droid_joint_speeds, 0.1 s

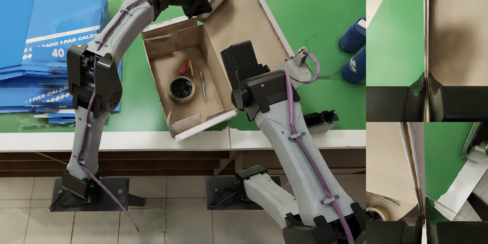R joints 18 63 61 -69 38 74, 227 -238 182, 44 -51 -74, -85 -50 -16, 2. L joints -25 136 128 -25 41 24, 519 -126 179, 29 -87 -41, -95 -31 -1, 2. Camera -50 -43 796, 32 0 -95, -1 -100 0

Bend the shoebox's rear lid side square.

[0.00, 0.00, 0.00, 0.00, 0.00, 0.00, 1.00, 0.01, 0.02, 0.04, -0.03, 0.01, 0.00, 1.00]
